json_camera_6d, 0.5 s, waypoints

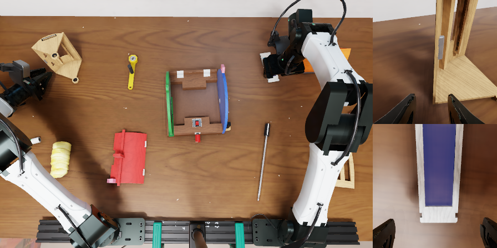R 304 -173 848, -3 17 99, 99 -15 5, 72. L -480 -174 855, 50 -69 53, 86 45 -22, 28. Camera 786, 0 -32 -95
{"right": {"position": [0.304, -0.173, 0.848], "rotation": [-0.161, -0.973, 0.163, 0.987, -0.154, 0.055], "gripper": 0.072}, "left": {"position": [-0.480, -0.174, 0.855], "rotation": [0.087, -0.564, -0.821, 0.864, 0.454, -0.220], "gripper": 0.028}}

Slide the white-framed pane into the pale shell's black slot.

{"right": {"position": [0.304, -0.173, 0.847], "rotation": [-0.159, -0.973, 0.164, 0.987, -0.152, 0.056], "gripper": 0.072}, "left": {"position": [-0.463, -0.196, 0.870], "rotation": [0.117, -0.547, -0.829, 0.856, 0.479, -0.196], "gripper": 0.027}}
